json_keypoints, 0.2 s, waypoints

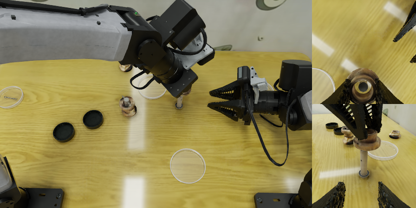R 248 -135 64, 18 97 -19, 98 -18 -1, 36. L 270 -57 99, 29 -40 -87, -80 -59 0, 28. Camera -86 1 564, 54 2 -84, 2 -100 0
{"right": {"points": [227.1, -251.3, 87.0, 220.7, -130.2, 64.6, 276.1, -140.5, 64.1]}, "left": {"points": [234.4, -8.7, 203.4, 250.3, -71.0, 99.2, 288.9, -42.5, 99.1]}}

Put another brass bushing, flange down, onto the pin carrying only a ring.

{"right": {"points": [227.2, -251.3, 86.8, 220.1, -130.2, 64.4, 276.3, -140.5, 63.9]}, "left": {"points": [232.0, -4.2, 195.5, 258.5, -58.5, 91.3, 275.1, -46.3, 91.2]}}
